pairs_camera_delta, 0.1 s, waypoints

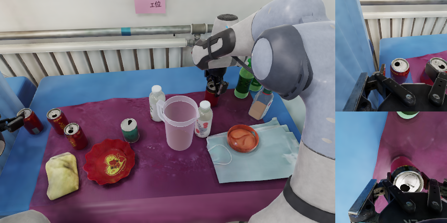R 202 -94 1025, 2 63 77, 40 70 -59, 67. L -576 12 853, 5 -42 91, 100 1 -5, 88. Camera 818, -2 -64 -77

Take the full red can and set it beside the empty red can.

R: position x=+0 y=-1 z=-4 rotation rx=-0.3 ry=-0.1 rz=+0.0 grip=-40 | L: position x=+0 y=-1 z=+0 rotation rx=+0.5 ry=-0.4 rz=-0.1 grip=-1
